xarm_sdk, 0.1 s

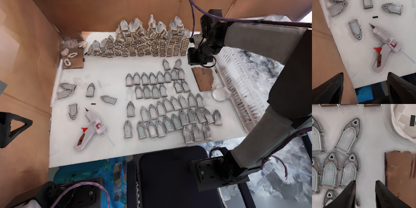R 466 -265 96, 40 1 -92, 0 -100 -1, 21. L 197 300 243, 40 -10 -91, -25 -97 0, 50. Camera 72 -1 548, 40 -12 -91, -15 -99 6
right.set_servo_cartesian([466.3, -265.4, 96.2, -179.3, -23.3, 0.0])
right.set_gripper_position(202)
left.set_servo_cartesian([197.3, 299.7, 242.8, -179.9, -24.6, -14.4])
left.set_gripper_position(475)

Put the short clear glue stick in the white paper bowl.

right.set_servo_cartesian([464.8, -225.7, 106.9, -179.6, -27.9, -0.4])
right.set_gripper_position(209)
left.set_servo_cartesian([197.5, 299.6, 242.8, -179.9, -24.6, -14.4])
left.set_gripper_position(476)
